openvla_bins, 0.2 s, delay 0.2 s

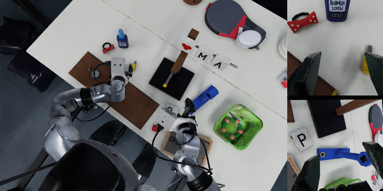R 133 43 674, 8 -54 84, 33 -78 -53, 67. L -87 -127 840, 6 -69 73, 100 5 -3, 57. Camera 833, 0 -22 -98

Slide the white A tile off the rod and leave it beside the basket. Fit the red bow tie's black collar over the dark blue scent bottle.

145 104 103 173 155 130 251 117 119 134 136 120 101 197
